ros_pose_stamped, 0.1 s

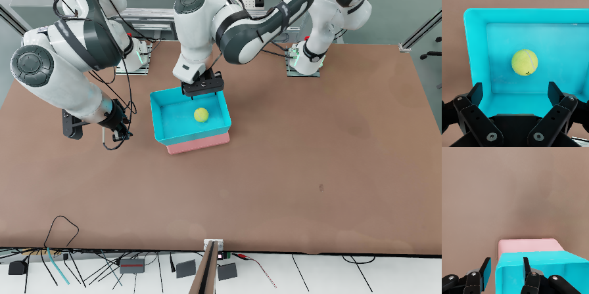R 566 -300 323, -11 -3 -99, -96 -24 12, 45. L 411 -43 298, 1 0 -100, 24 -97 0, 88. Camera 839 30 935, -32 0 -95, -2 100 0
right_pose: {position: {x: 0.5660, y: -0.3001, z: 0.3234}, orientation: {x: 0.786, y: -0.616, z: -0.035, w: 0.047}}
right_gripper: {position: 0.0449}
left_pose: {position: {x: 0.4107, y: -0.0432, z: 0.2983}, orientation: {x: -0.992, y: -0.123, z: -0.007, w: 0.001}}
left_gripper: {position: 0.0884}

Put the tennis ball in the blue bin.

right_pose: {position: {x: 0.5660, y: -0.3001, z: 0.3232}, orientation: {x: 0.785, y: -0.616, z: -0.035, w: 0.047}}
right_gripper: {position: 0.0451}
left_pose: {position: {x: 0.4071, y: 0.0107, z: 0.3061}, orientation: {x: -0.994, y: -0.109, z: 0.001, w: 0.002}}
left_gripper: {position: 0.0881}
